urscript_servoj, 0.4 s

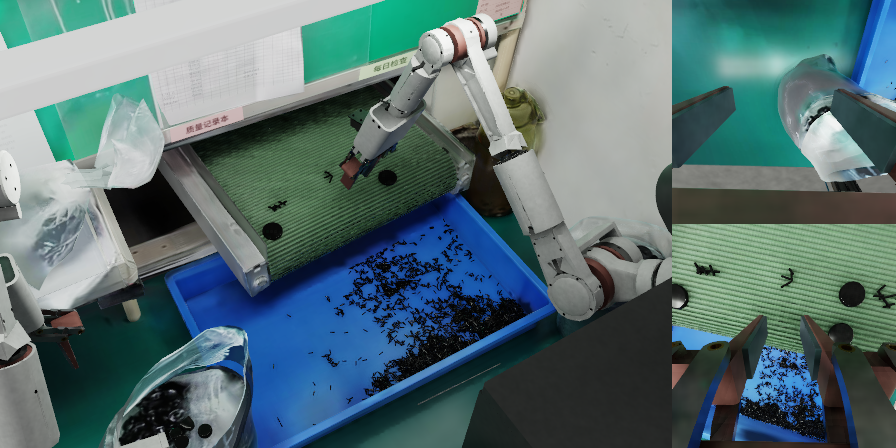R joints 145 -108 -87 -73 -11 106 -11, 636 -122 233, 36 11 -92, 28 -96 -1, 31. L joints -128 -89 99 -113 -14 150 -20, 473 407 293, 0 -2 -100, 2 -100 2, 78. Camera -44 300 1014, 58 -33 -75, -49 -87 0
servoj([2.5236, -1.8812, -1.5101, -1.2790, -0.1890, 1.8473, -0.1835]) # right
rq_move(153) # right
servoj([-2.2352, -1.5564, 1.7342, -1.9786, -0.2513, 2.6147, -0.3562]) # left
rq_move(0) # left

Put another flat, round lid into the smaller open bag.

servoj([2.5623, -1.8576, -1.3873, -1.1987, -0.3384, 1.8726, -0.1266]) # right
rq_move(147) # right
